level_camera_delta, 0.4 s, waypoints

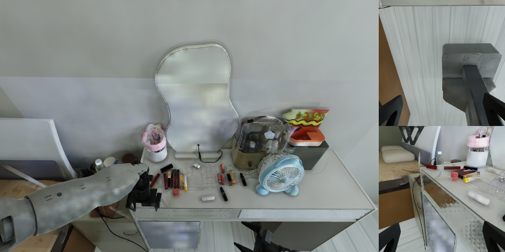R 217 860 275, -87 6 49, 49 -1 87, 89. L -183 799 353, -1 99 -17, 100 1 -1, 89. Base. Head 0 42. Camera 955, 0 67 74, 100 0 0

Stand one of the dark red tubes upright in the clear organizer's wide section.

R500500500500500500500 L500500500500500500500 B518492500
